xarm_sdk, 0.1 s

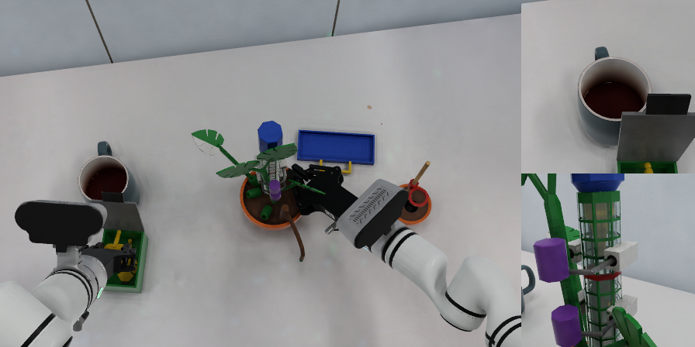R 461 -71 64, 73 57 -37, 62 -79 0, 5. L 360 209 92, 46 -8 -88, -17 -99 1, 33. Camera 102 23 1030, 35 -4 -94, -11 -99 0
right.set_servo_cartesian([461.0, -70.8, 64.5, 179.3, -68.2, 38.8])
right.set_gripper_position(71)
left.set_servo_cartesian([359.7, 209.3, 92.4, 179.7, -27.8, -9.4])
left.set_gripper_position(449)

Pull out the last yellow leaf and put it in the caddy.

right.set_servo_cartesian([461.0, -70.9, 64.5, 179.3, -68.2, 38.9])
right.set_gripper_position(0)
left.set_servo_cartesian([359.4, 207.7, 77.5, 179.6, -28.2, -10.0])
left.set_gripper_position(7)
